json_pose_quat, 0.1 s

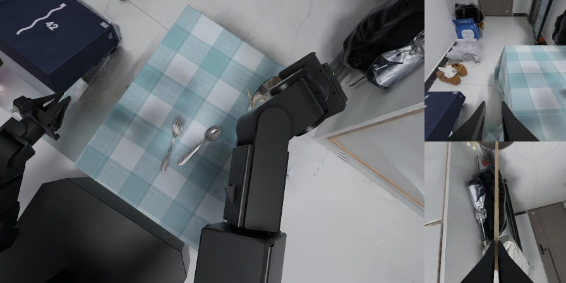R 732 -265 381, 66 -20 -72, 43 89 14, 3. L 443 220 174, 93 -2 -37, -3 -100 0, 19. Camera 486 -180 936, 8 5 -100, 53 -85 0
{"right": {"position": [0.732, -0.265, 0.381], "rotation": [0.371, 0.230, 0.900, -0.016], "gripper": 0.003}, "left": {"position": [0.443, 0.220, 0.174], "rotation": [0.007, 0.826, -0.011, 0.563], "gripper": 0.019}}

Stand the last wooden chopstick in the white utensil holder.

{"right": {"position": [0.733, -0.264, 0.371], "rotation": [0.369, 0.230, 0.900, -0.015], "gripper": 0.000}, "left": {"rotation": [0.007, 0.826, -0.011, 0.564], "gripper": 0.020}}
